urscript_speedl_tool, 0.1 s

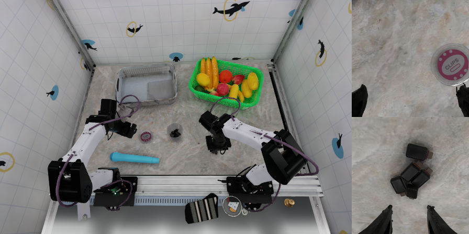R 142 922 335, 2 100 -3, 99 -2 11, 35. L -286 873 436, 17 91 36, 91 0 -42, 92. Camera 971, -5 87 49, 100 5 0

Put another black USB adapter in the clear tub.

speedl(in_tool([0.003, 0.003, -0.002, 0.02, 0.00, 0.02]), a=5) # right
rq_move(157) # right
speedl(in_tool([0.000, 0.000, 0.000, 0.00, 0.00, 0.00]), a=5) # left
rq_move(0) # left
